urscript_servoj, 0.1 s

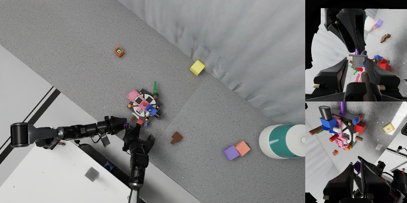R joints 31 82 -73 22 52 103, 290 -33 163, 37 51 -78, -88 -9 -47, 13. L joints -46 84 -31 -6 -48 65, 296 1 148, 74 -67 2, -28 -34 -90, 39. Camera 274 -165 1503, 13 9 -99, 61 -79 1
servoj([0.5412, 1.4328, -1.2799, 0.3872, 0.9003, 1.8043]) # right
rq_move(220) # right
servoj([-0.8067, 1.4595, -0.5437, -0.1044, -0.8327, 1.1273]) # left
rq_move(154) # left

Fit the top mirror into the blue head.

rq_move(255) # right
servoj([-0.8125, 1.3711, -0.4525, -0.1039, -0.8322, 1.1275]) # left
